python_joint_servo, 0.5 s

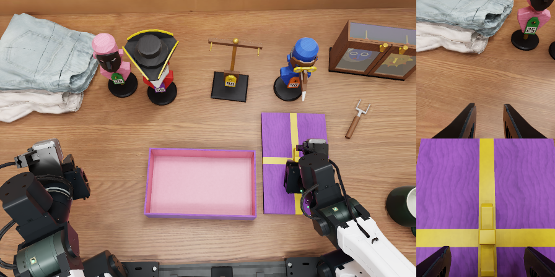R joints 19 59 16 -8 13 18, 253 -203 59, 65 -2 -76, -6 -100 -2, 55. L joints 25 34 33 -34 12 8, 234 321 205, 81 15 -57, 19 -98 1, 22. Camera 34 33 899, 33 -1 -94, -2 -100 0
right.servo_j([0.333, 1.034, 0.284, -0.145, 0.227, 0.311])
right.gripper.move(0.055)
left.servo_j([0.442, 0.600, 0.579, -0.601, 0.202, 0.141])
left.gripper.move(0.022)

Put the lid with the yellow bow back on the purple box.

right.servo_j([0.307, 1.183, 0.270, 0.013, 0.208, 0.285])
right.gripper.move(0.054)
